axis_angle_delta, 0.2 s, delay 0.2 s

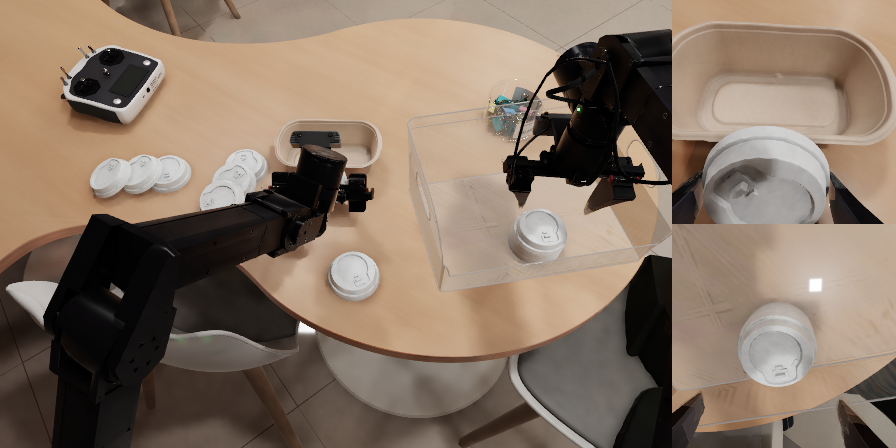R 427 -279 114, -1 0 -100, -12 -99 0, 87. L 534 59 36, 78 -6 -62, -7 -100 1, 79. Camera 2 2 699, 56 4 -83, 1 -100 -5

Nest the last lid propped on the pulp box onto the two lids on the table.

right position: 0.0 0.0 0.0; rotation: -0.26 -0.05 -0.97 0.1; gripper: 8.8
left position: -1.4 0.1 2.9; rotation: -0.11 -0.12 -0.99 0.5; gripper: 6.6
